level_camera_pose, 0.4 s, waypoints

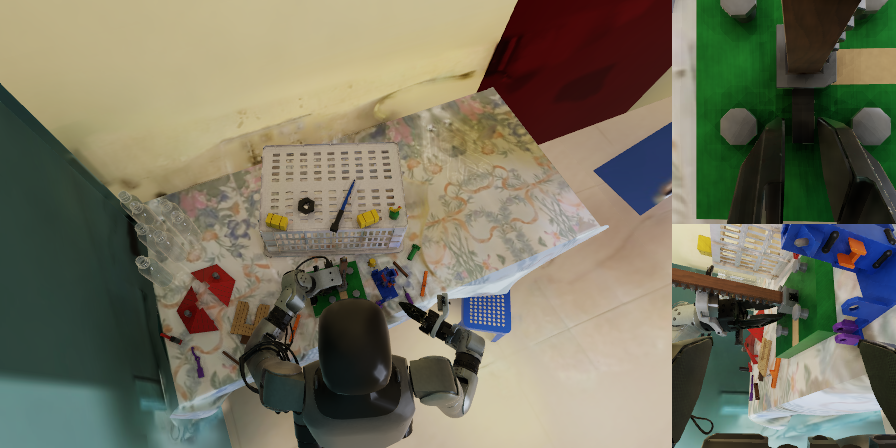R 191 1070 255, -81 18 56, 27 96 8, 82. L -19 1117 325, 50 85 16, 23 5 -97, 18. Camera 1163, 0 90 43, 100 0 0
R548768314419518556527596508082 L495779331550585516523505403018

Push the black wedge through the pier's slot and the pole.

L493779330550585516524504403017
